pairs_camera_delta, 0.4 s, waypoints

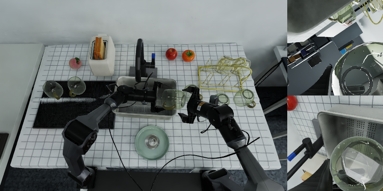R 178 32 750, -32 -14 93, -14 99 10, 99. L 120 12 798, 97 9 23, 12 -98 -13, 87. Camera 937, -2 -42 -91

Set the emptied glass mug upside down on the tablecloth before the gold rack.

R: position x=-7 y=-6 z=+16 rotation rx=+0.7 ry=-0.5 rz=+0.4 grip=+1 | L: rotation rx=-0.1 ry=+0.0 rz=+0.0 grip=-41
